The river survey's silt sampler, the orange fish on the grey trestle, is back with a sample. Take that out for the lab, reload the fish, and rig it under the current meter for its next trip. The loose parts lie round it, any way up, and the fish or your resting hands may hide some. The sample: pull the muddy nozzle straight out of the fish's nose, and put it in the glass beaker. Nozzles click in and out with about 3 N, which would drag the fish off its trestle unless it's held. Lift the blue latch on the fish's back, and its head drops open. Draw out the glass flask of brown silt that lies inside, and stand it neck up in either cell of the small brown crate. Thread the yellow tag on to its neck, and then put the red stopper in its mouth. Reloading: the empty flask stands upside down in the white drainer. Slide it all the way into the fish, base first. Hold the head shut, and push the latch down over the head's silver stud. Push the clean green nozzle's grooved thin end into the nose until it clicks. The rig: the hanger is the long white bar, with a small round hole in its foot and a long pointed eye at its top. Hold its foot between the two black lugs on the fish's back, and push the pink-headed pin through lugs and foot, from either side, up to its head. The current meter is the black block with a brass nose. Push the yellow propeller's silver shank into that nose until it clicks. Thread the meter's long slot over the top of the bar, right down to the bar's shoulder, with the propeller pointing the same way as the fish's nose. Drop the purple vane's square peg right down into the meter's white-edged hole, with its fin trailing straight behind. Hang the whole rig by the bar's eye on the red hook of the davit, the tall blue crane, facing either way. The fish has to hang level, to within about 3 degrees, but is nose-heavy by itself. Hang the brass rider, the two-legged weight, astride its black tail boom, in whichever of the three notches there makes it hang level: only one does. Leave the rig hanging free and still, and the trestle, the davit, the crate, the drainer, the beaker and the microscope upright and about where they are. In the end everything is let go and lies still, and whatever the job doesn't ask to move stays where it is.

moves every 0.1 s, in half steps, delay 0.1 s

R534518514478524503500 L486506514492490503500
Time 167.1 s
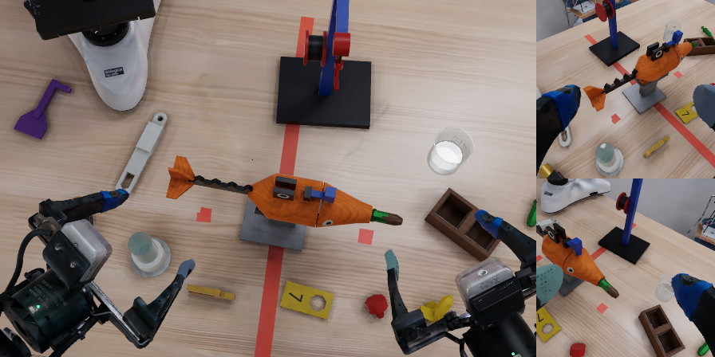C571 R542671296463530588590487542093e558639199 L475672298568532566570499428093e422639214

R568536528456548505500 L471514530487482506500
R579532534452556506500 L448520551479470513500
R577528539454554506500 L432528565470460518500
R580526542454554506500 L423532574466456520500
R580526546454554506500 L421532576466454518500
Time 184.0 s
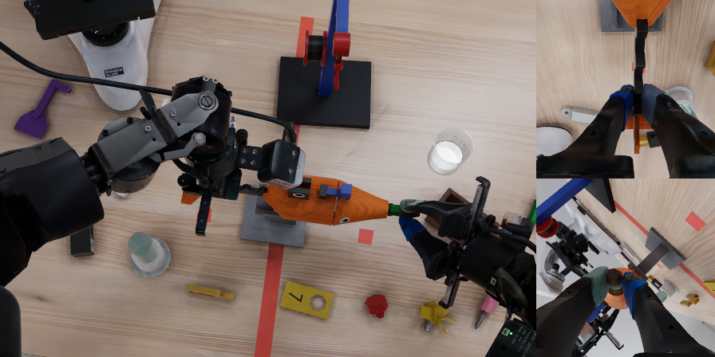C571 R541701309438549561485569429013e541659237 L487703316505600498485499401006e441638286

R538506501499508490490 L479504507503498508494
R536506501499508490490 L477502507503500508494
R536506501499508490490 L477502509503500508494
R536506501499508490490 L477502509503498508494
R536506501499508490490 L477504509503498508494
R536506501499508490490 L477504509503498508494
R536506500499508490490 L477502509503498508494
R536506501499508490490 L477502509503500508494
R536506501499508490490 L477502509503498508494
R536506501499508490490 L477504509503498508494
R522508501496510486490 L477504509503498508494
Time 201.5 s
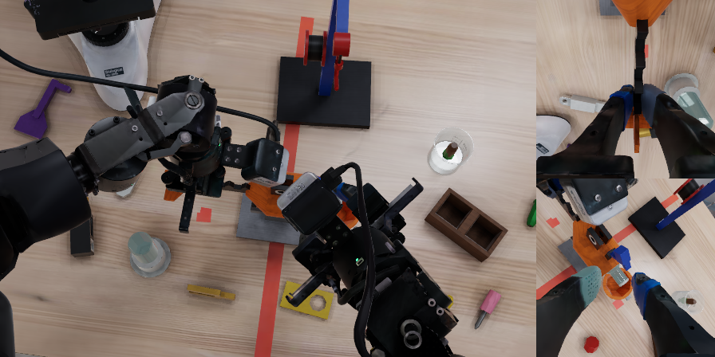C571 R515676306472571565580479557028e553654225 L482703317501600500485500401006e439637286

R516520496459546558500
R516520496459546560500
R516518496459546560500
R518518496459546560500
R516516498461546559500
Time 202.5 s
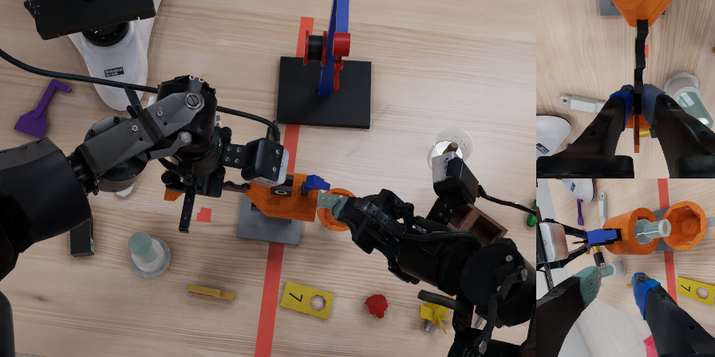C571 R522685304437561548549579464028e540659226 L482703317501600500485500401006e439637286

R517536510463544555500
R508536515465542555500
R504538518464540553500
R504530516473530542500
R501522512482522531500
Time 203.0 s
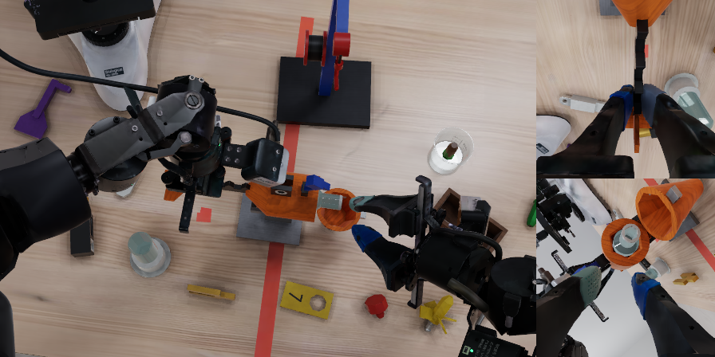C571 R525694306431547554496573432028e536659230 L482703317501600500485500401006e439637286

R501512508490512515500
R500504504497504506500
R500500502
hold
hold
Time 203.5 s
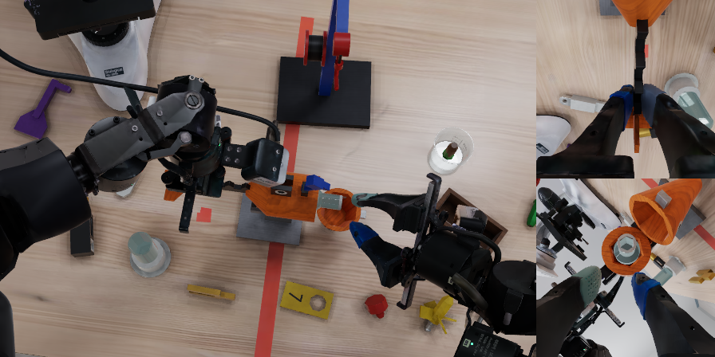C571 R525695307430545556488570429028e535660232 L482703317501600500485500401006e439637286

hold
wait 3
R491514509
R486526516
R482524518502502500500
R482518516
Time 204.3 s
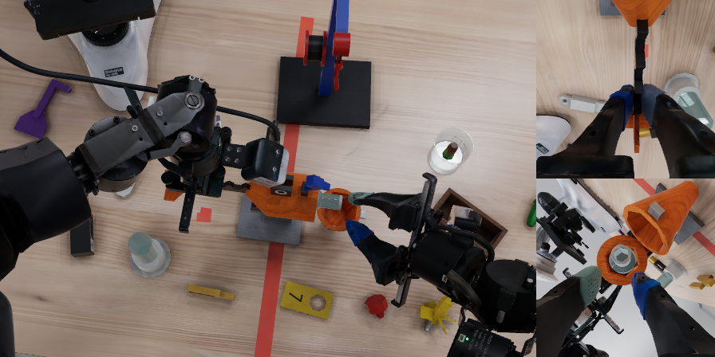C571 R524698309431544557486570429028e534660234 L482703317501600500485500401006e439637286

R485512510
R487510510
R489508509
R487508510
R487508510
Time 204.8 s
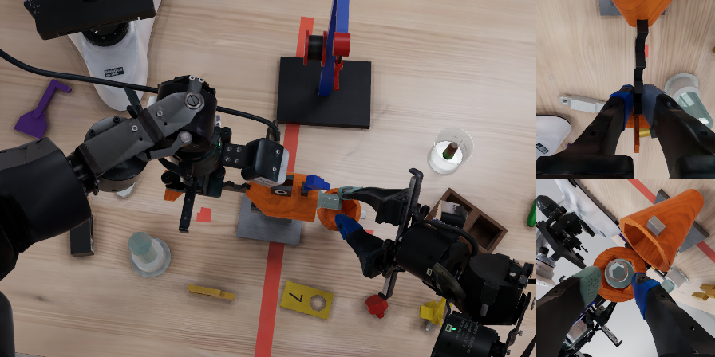C571 R521701312431544558486570430028e533660236 L482703317501600500485500401006e439637286

R487508510
R489506507
R493504505500498498471
R496502502500498498471
R498500500500498500483
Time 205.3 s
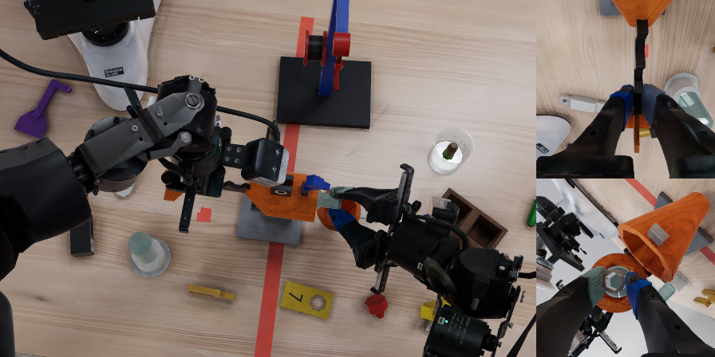C571 R520702313431544557486570430018e532660238 L482703317501600500485500401006e439637286

R498500500500498500483
R498500500500498498483
hold
hold
hold
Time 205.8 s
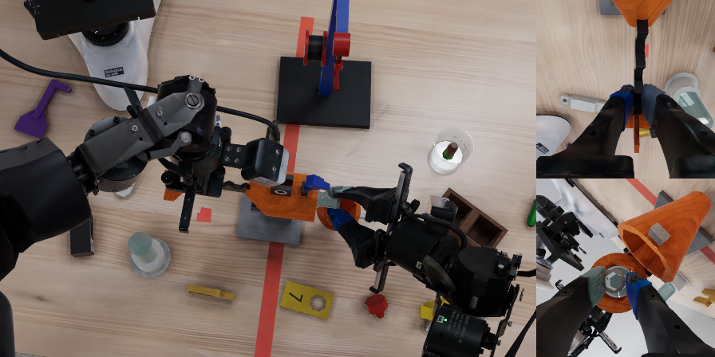C571 R519702313431544557486570430018e533659238 L482703317501600500485500401006e439637286

hold
R512502499
R524502495
R542500495
R554500493
R564500492502504500490
R566500494
R564500492
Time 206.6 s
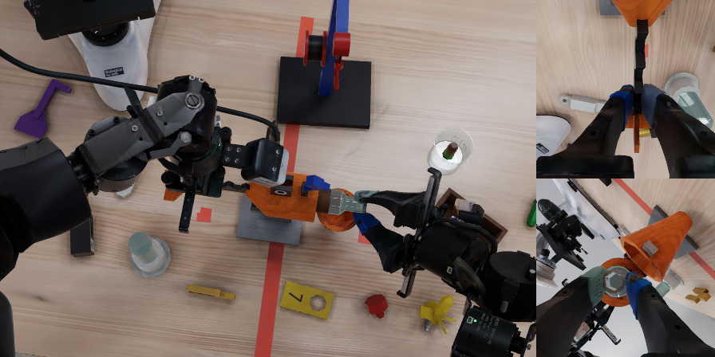C571 R530703311430543557486570430018e539659239 L482703317501600500485500401006e439637286

R560498495
R548496498e516496516
R536492501e508496517
R519492506
R507494505
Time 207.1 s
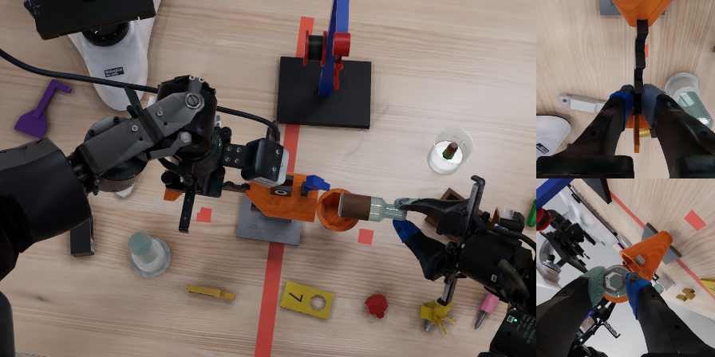C571 R539703310431544557487570430018e543658240 L482703317501600500485500401006e439637286

R516480496500498486490
R529466490502494469490
R546442484506488449490
R557430475504486435490
R562438476507484429490
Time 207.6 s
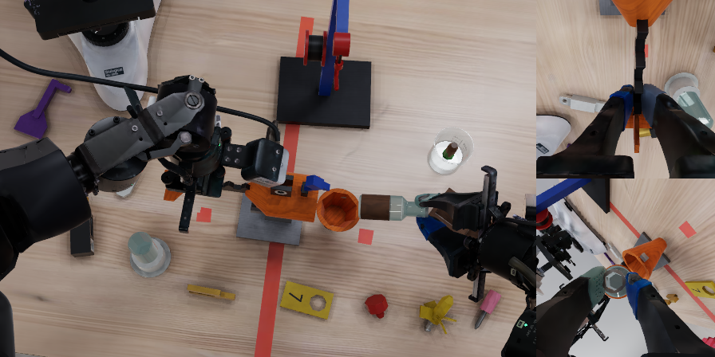C571 R548693308446564554514571431018e546658235 L482703317501600500485500401006e439637286

R560456478507482427490e555480455
R555490487506478423490e550480462
R554516495506474417490
R546530500506474421490
R537532503507472425490
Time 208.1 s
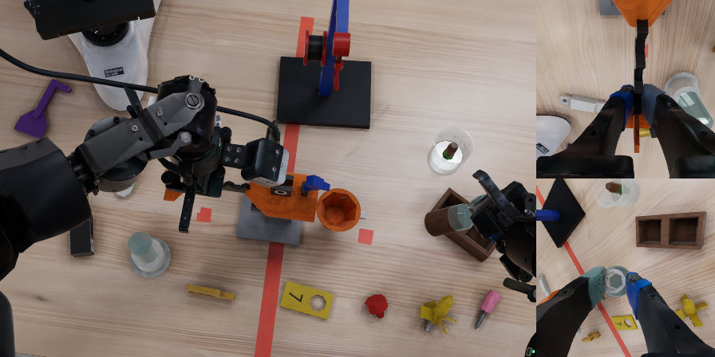C571 R563691307490584553569544443018e554655227 L482703317501600500485500401006e439637286

R538534501505476429490
R532536500504478437490
R524530497502484453490
R518524496500488466490
R510510499500494482490
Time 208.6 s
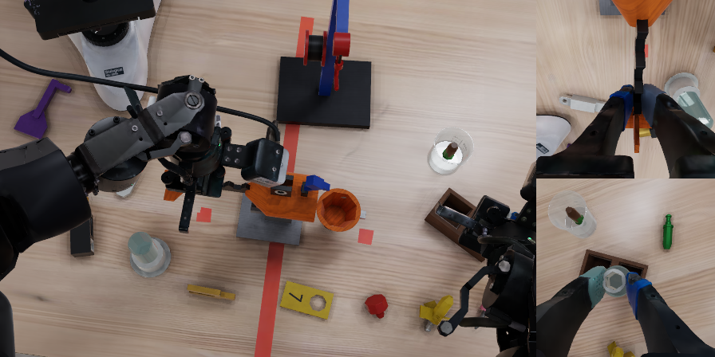C571 R570697308524578558591504458018e555653224 L482703317501600500485500401006e439637286

R504504498
R504500500
R504500500
R504500500
R504498500
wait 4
R498508502502500502490
R497516506
R496524502
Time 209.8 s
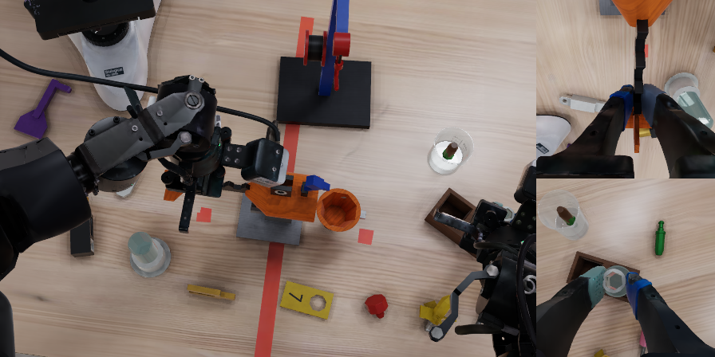C571 R572698308526577558591501459018e555653223 L482703317501600500485500401006e439637286

R494526503
R494514503
R494516499
R496518500
R496520500
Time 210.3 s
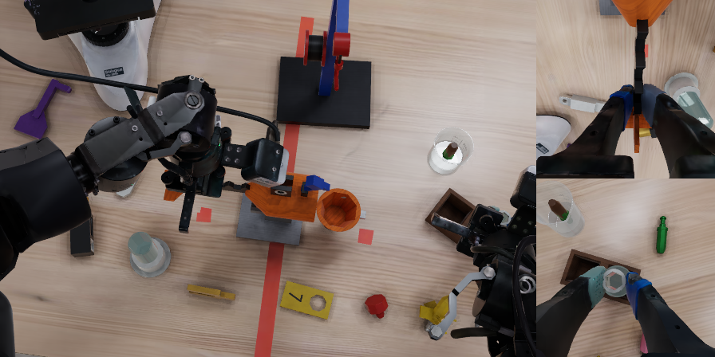C571 R572703308525577558591502458018e554654224 L482703317501600500485500401006e439637286

R496516502
R496516502
R494516503
R494512503
R494506503
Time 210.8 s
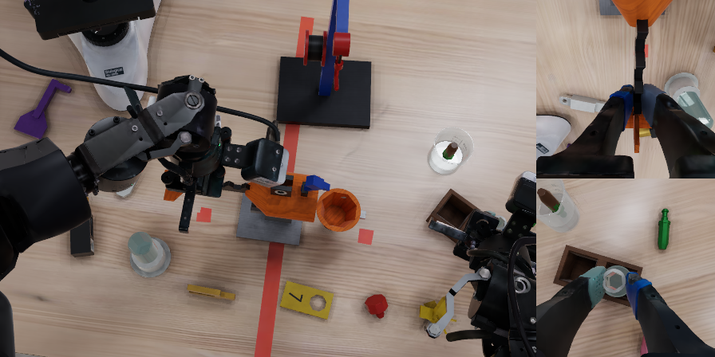C571 R572707308525578558591502458018e553655225 L482703317501600500485500401006e439637286

R496500502
R496500502
R496500502
R496500502
hold
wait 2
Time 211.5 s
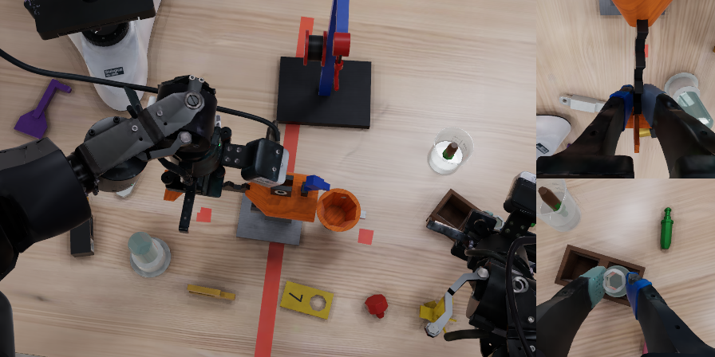C571 R571707308525577558591502458018e553655225 L482703317501600500485500401006e439637286

hold
R502482500
R504464498
R504454500
R508454499
R508462499
R508466499
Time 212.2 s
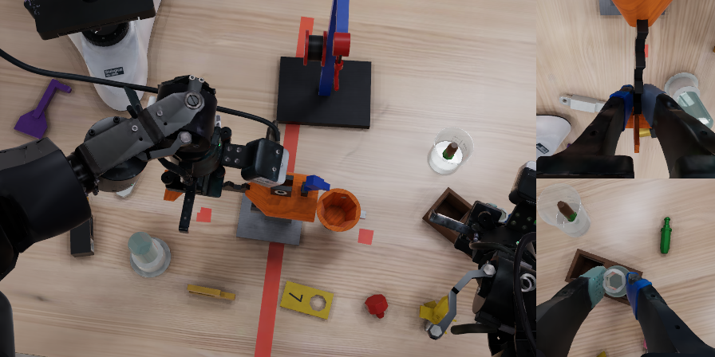C571 R570699309524577559591503460018e555654224 L482703317501600500485500401006e439637286

R491484509502494500490
R478498519502488500490
R472506520500486500490
R484502516500492500490
R490500513500494500490
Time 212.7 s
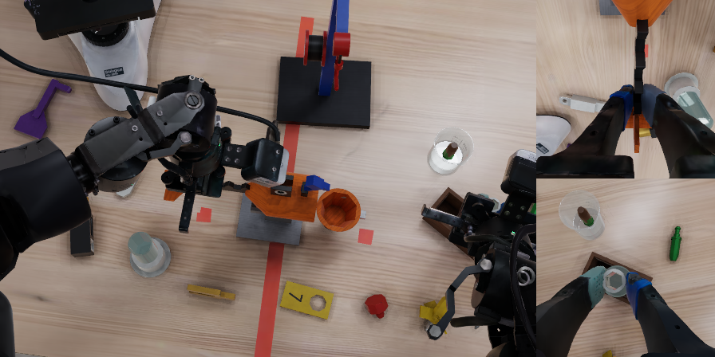C571 R567697311520577560594503466018e556653225 L482703317501600500485500401006e439637286

R487502512500492500490
R487502510500492500490
R489502509502494500490
R489502511502494500490
R487502510500494500490
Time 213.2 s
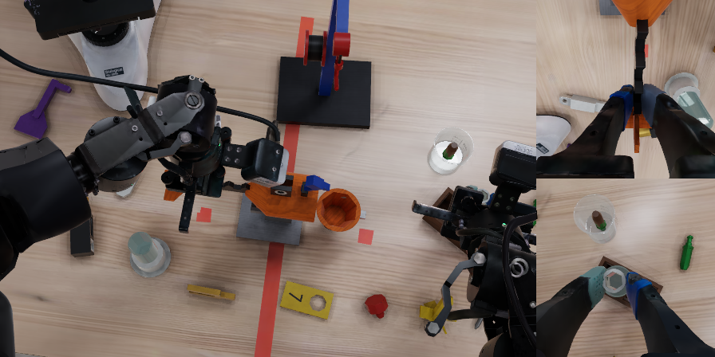C571 R564698314516577562596503472018e556654227 L482703317501600500485500401006e439637286

R489500509500494500490
R495500507
hold
hold
hold
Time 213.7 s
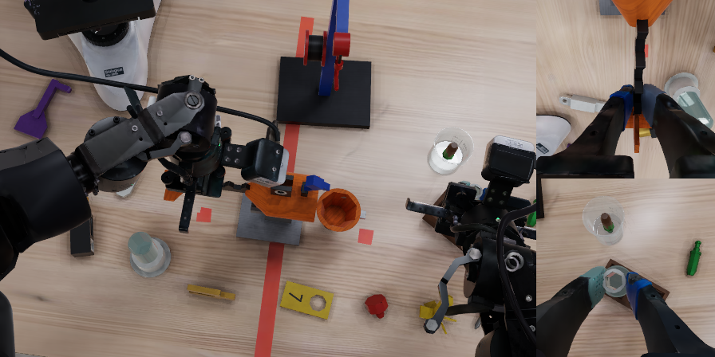C571 R562698316514577562597503475018e555654229 L482703317501600500485500401006e439637286

hold
R494506501500506498490
R490512501502512498490
R488520503502508500490
R492524501
R498516500
R500512500
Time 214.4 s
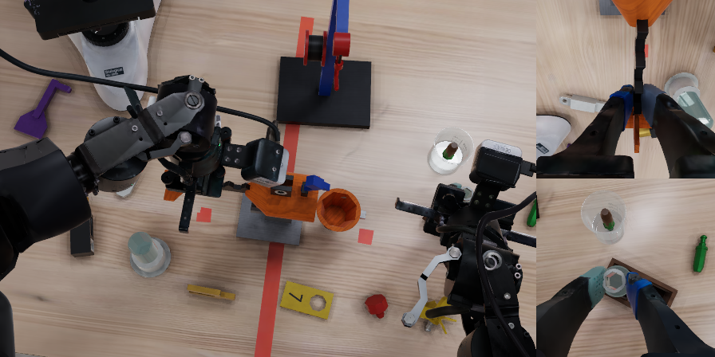C571 R561702316518576562595502470018e553655229 L482703317501600500485500401006e439637286

R502512502
R500516500
R500516500
R498516500
R500514500
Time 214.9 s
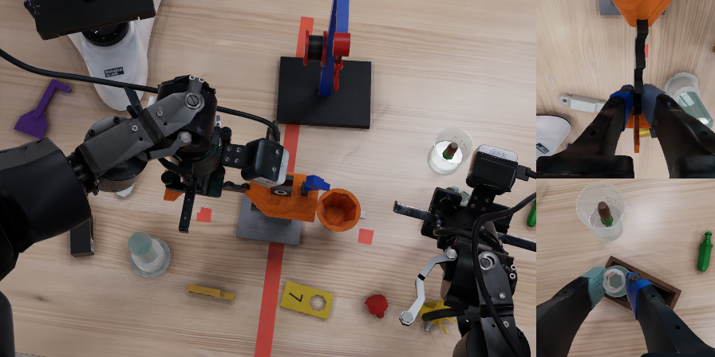C571 R561705316518576562595501470018e552656230 L482703317501600500485500401006e439637286

R498510500
R500506500
hold
hold
hold
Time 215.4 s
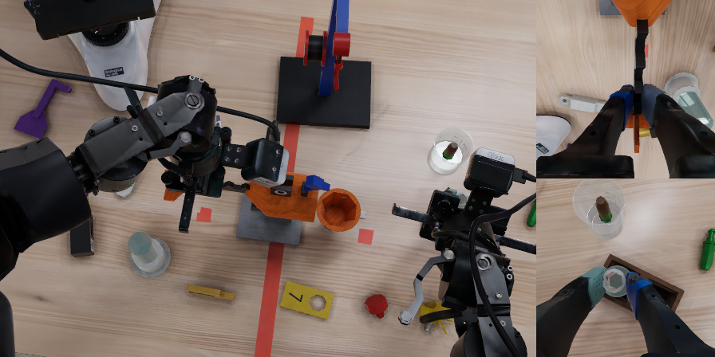C571 R561707316518576562595501470018e551656230 L482703317501600500485500401006e439637286

hold
R500500500500500500514
R500498500500500500511
R500500500500500500508
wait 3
R498478482
R496458464
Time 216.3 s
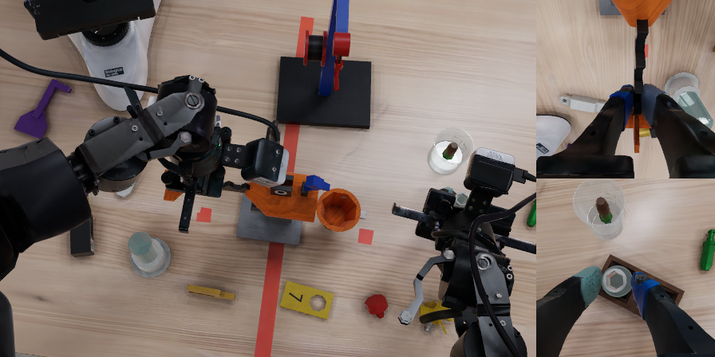C571 R560706315517576562596502471027e552655228 L482703317501600500485500401006e439637286

R495452456
R498458454
R483484464500484500500
R472506473502470500500
R457528465502452502508
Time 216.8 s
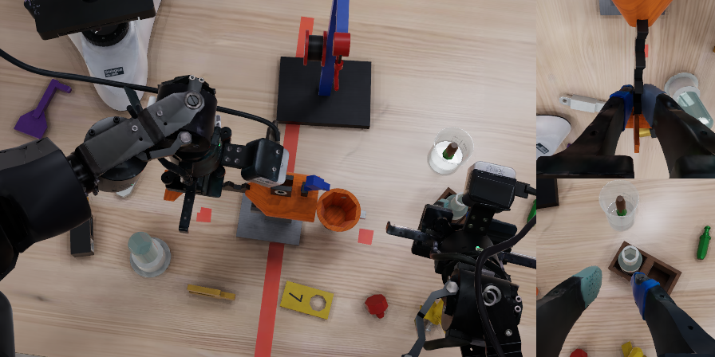C571 R555698308510575566598504481027e556652220 L482703317501600500485500401006e439637286

R446536458504438503507
R441544447502430504509
R439544445504426501506
R439542449506424501509
R440542453506424503506
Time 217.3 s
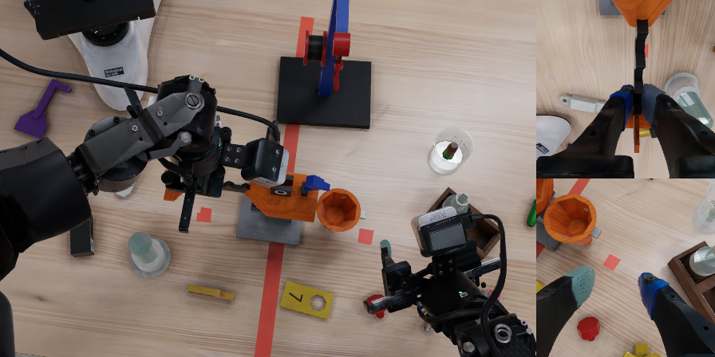C571 R536706298462568563589508545042e562648218 L482703317501600500485500401006e439637286

R441536461508426503509
R441534465510426503506
R444530469510430503508
R449528476510436503505
R458518489508452503505e505502570
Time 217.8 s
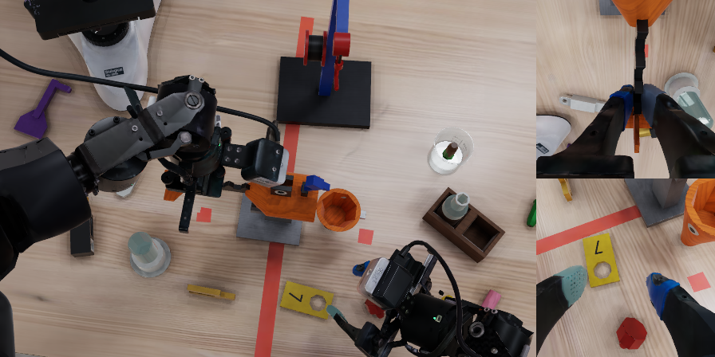C571 R520715287427561531542504591054e566648228 L482703317501600500485500401006e439637286

R465512496506464503500e502498562
R486504504506480499500
R501502510504496498500
R501500506
hold
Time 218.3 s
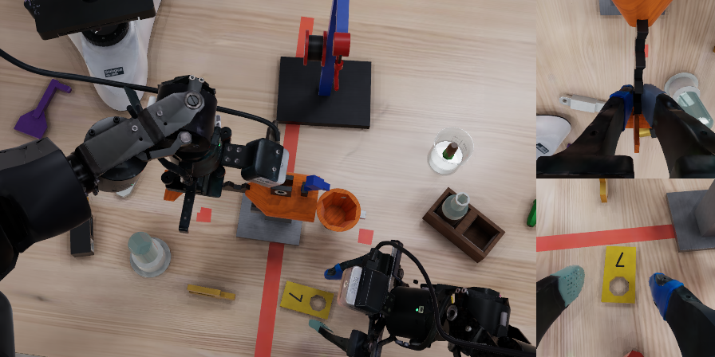C571 R515716286422560520527503596057e565648237 L482703317501600500485500401006e439637286

hold
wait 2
R486516504
R477526507
R473522507
R477518509
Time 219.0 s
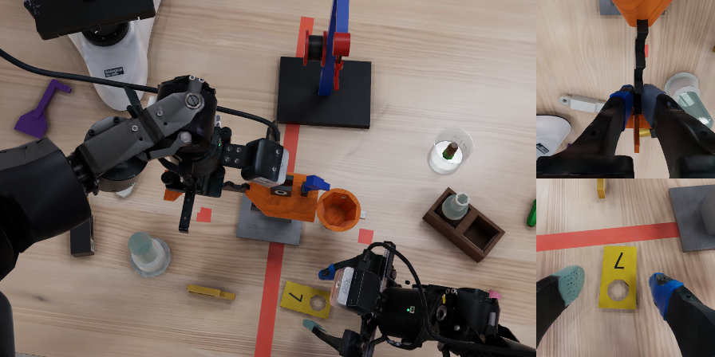C571 R512720287422560520527503596057e563650239 L482703317501600500485500401006e439637286

R481518508
R483516506e491502521
R485510506e495500521
R494506503
R495504507
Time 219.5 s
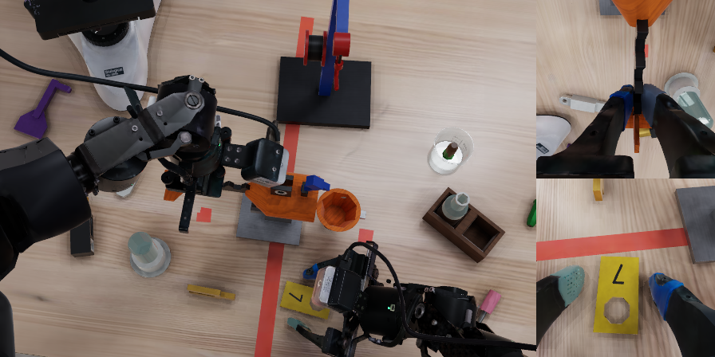C571 R509723288422560520527503596057e559652243 L482703317501600500485500401006e439637286

R491506505
R486508504
R486508504
R494506501
R500506498
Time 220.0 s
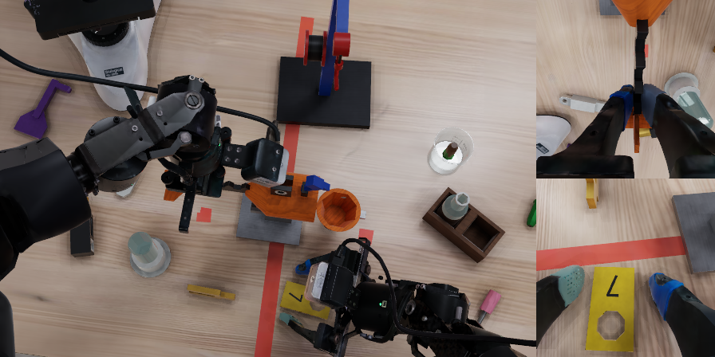C571 R506724289422558521528502596057e557652244 L482703317501600500485500401006e439637286

R503506496
R503506496
R503506496
R503506496
R501506496
R501506496
R502504498
R504504500e507496505
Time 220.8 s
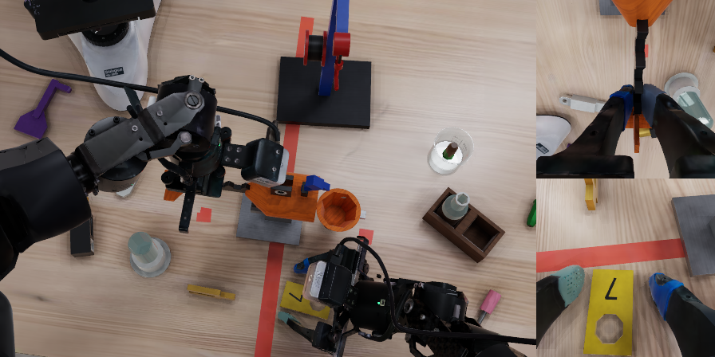C571 R506724289422558521528502596057e557652245 L482703317501600500485500401006e439637286

R504502500
R504502498
hold
hold
R506502497
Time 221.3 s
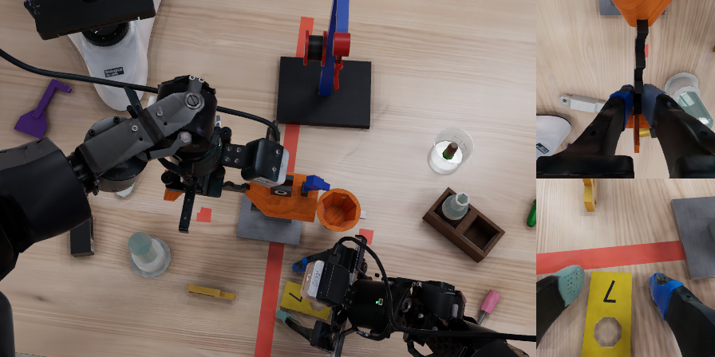C571 R506724290422558521528502596057e557652245 L482703317501600500485500401006e439637286

R512504497500502498500
R515506494
R515506494500502498460
R511504495500500498460
R507504493500500498460
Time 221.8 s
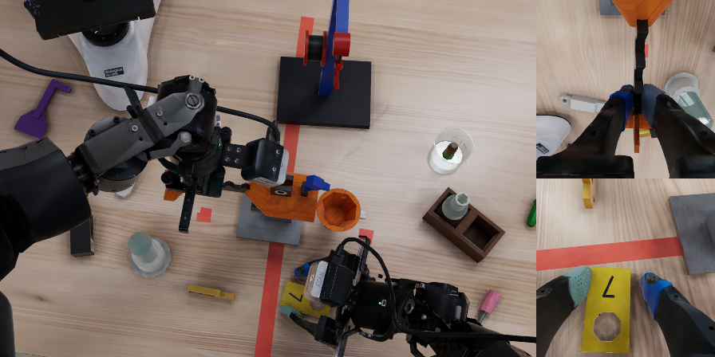C571 R507724290422558522528501596034e557652245 L482703317501600500485500401006e439637286

R505504495500500498467
R505504493498500498467
R505504495498500500467
R505504495
R505504495
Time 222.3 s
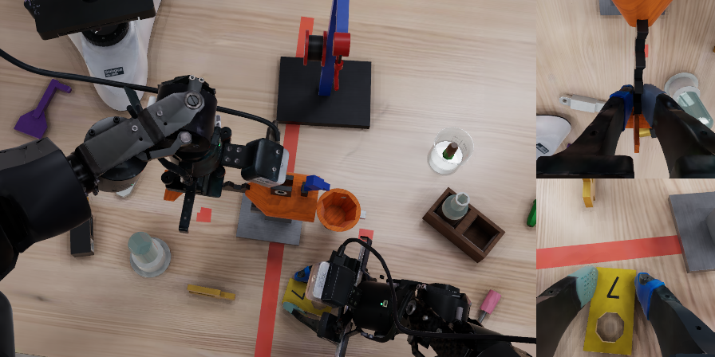C571 R507724290422558523528501596033e558652245 L482703317501600500485500401006e439637286

R504504498
R504504498
R504504498
R504504498
R502504498
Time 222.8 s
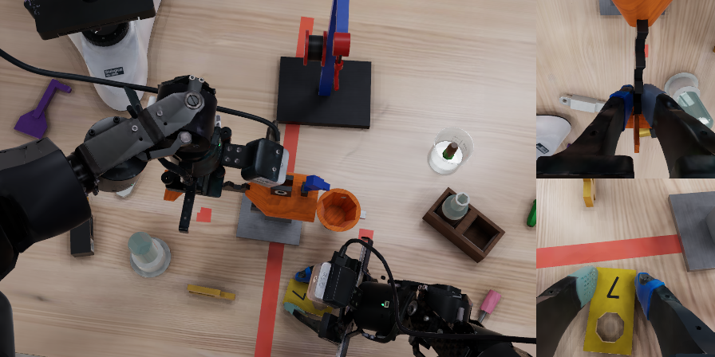C571 R507724289421558523529501596033e558652245 L482703317501600500485500401006e439637286

R502504498
R502504498
R502504498
R502504498
R502504498
R502504498
R501490496
R500476496
R500448498
R495422507501502508490
R516400530483516510490
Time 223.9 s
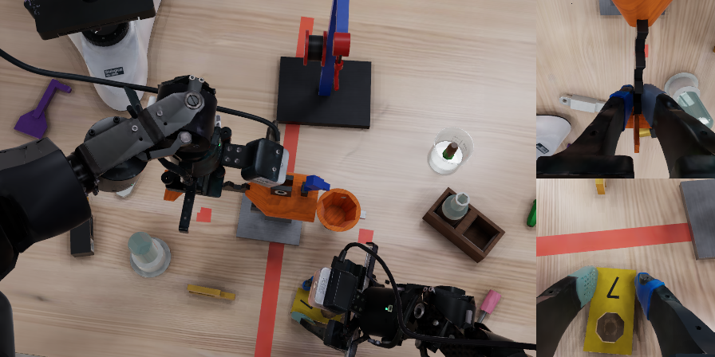C571 R510722286426564519527503596033e563649242 L482703317501600500485500401006e439637286

R544396543465530506490
R570396560489536507490e564436494
R583402566515538508490e565428488
R598416562541538503490
R599418566561540504490
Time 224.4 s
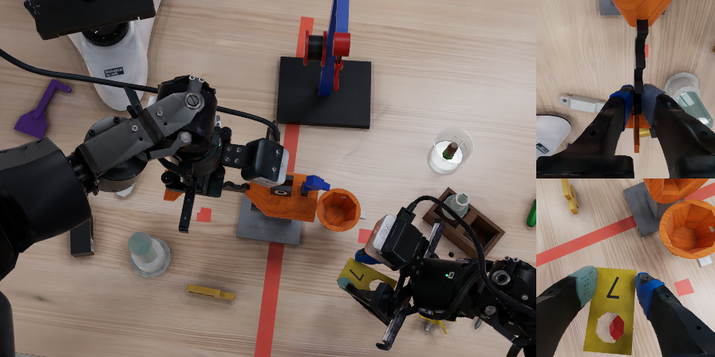C571 R530701298433564538555508583033e576638237 L482703317501600500485500401006e439637286

R591448563552540516490
R585472570539540525490
R575490587530542532490
R561494597525540539490
R539490588521532536490
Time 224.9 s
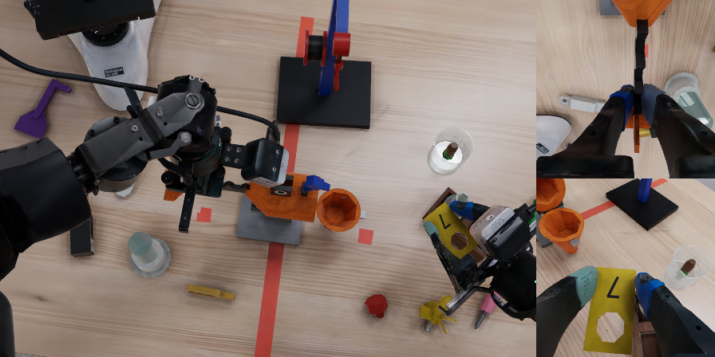C571 R554699311446541573580497560033e575638235 L482703317501600500485500401006e439637286

R523482574520524528490
R502474550516512518490
R492472533514506512490
R487470524513502510490
R488472520511502509490
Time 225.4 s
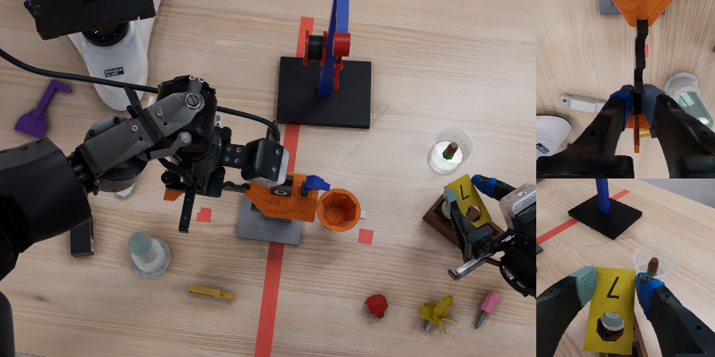C571 R559701318451534580585501552033e569644242 L482703317501600500485500401006e439637286

R490472519511502509490
R490472517511502509490
R494478515509502507490
R495486511506500503490
R497492506
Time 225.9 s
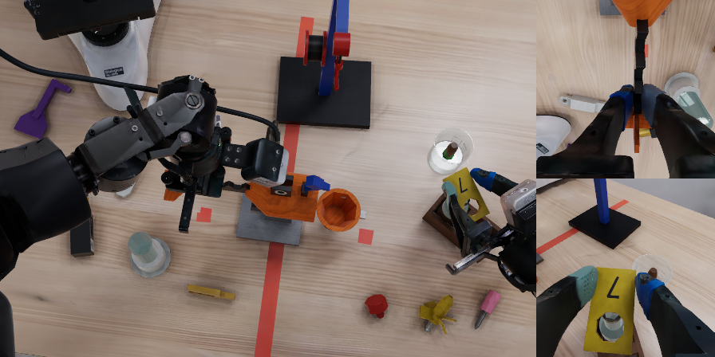C571 R557698320450529582586502552033e569644243 L482703317501600500485500401006e439637286

R498496502
hold
hold
R498508500498496500490
R496514502498494498490
R493512509
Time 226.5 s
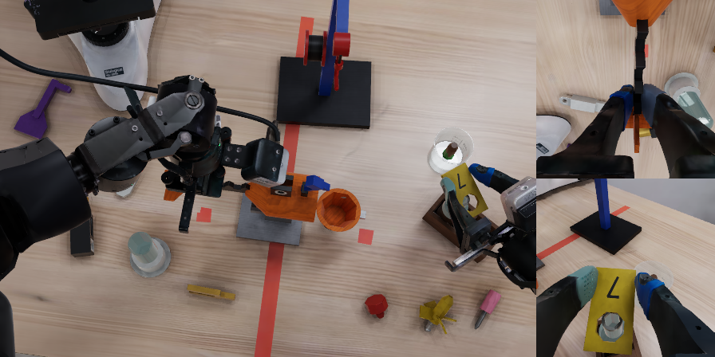C571 R557698321449529581585501553033e568644244 L482703317501600500485500401006e439637286

R488504514
R488500514
R489502511
R493506507491498493490
R497510504482500488490
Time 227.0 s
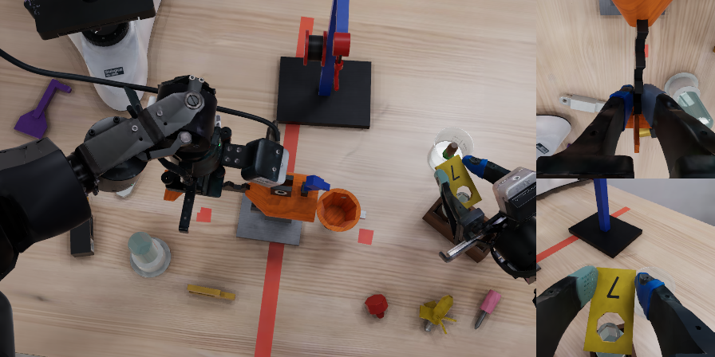C571 R555698324449529581585502553033e567645247 L482703317501600500485500401006e439637286

R498514500480498486490
R501514496480498486490
R501514496480500488490e520480500
R501514496482500488490e519480504
R501516496482496484490
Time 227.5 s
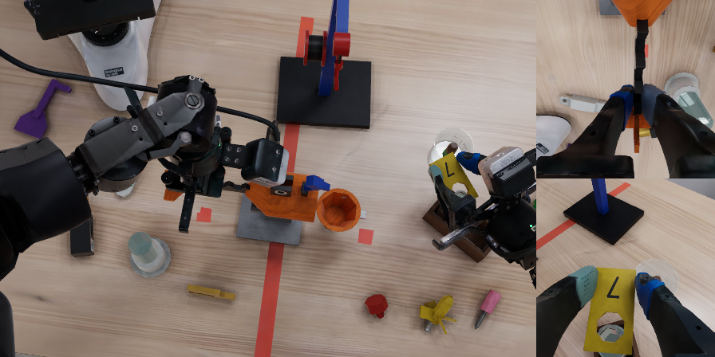C571 R555701325453547575585503552033e570642246 L482703317501600500485500401006e439637286

R502514498482496486490
R500518496487498492490
R499520492494498497490
R497522490
R499522490496498497490
